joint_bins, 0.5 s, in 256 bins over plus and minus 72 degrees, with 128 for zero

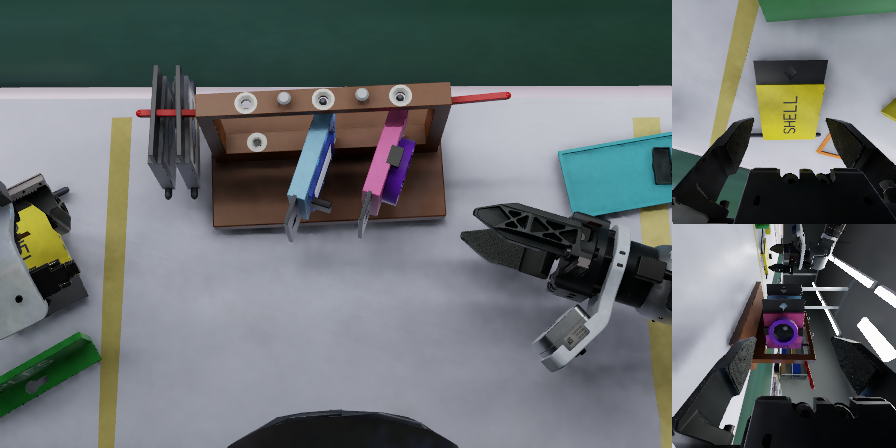R joints -53 -68 85 19 -49 -38 -65, 254 -101 88, 30 95 0, -1 0 100, 81. L joints -62 77 -60 29 24 -64 -63, 246 281 32, -1 1 -100, -45 89 1, 82. Camera 87 5 847, 22 1 -98, 0 -100 -1

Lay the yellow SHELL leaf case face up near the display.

128 128 128 128 128 128 128 255 130 126 128 130 133 128 132 255
